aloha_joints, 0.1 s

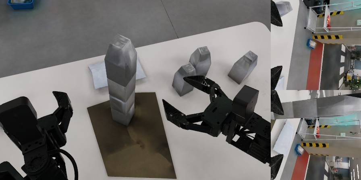R joints -2 -44 22 -115 -38 11 -1, 530 -135 177, 83 51 -20, 53 -85 0, 86. L joints -24 39 -37 -118 66 24 64, 578 196 200, 91 15 -39, 17 -98 3, 85. Camera 232 42 745, 48 -14 -87, -27 -96 0
[-0.427, 0.688, -0.646, -2.059, 1.150, 0.427, 1.121, 0.90, -0.029, -0.767, 0.385, -2.000, -0.665, 0.199, -0.012, 0.91]

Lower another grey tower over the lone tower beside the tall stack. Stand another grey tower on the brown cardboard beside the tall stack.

[-0.433, 0.613, -0.635, -1.963, 1.113, 0.383, 1.213, 0.90, 0.002, -0.731, 0.348, -1.984, -0.650, 0.207, -0.059, 0.90]
